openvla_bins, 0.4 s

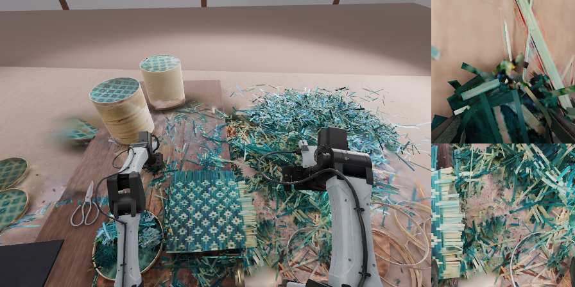R 261 120 639, -2 32 95, 100 0 2, 98. L -315 107 1066, -4 34 94, 99 -9 8, 63. Camera 847, -1 -70 -71

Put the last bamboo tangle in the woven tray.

128 128 128 128 128 128 255 128 129 128 129 127 128 124
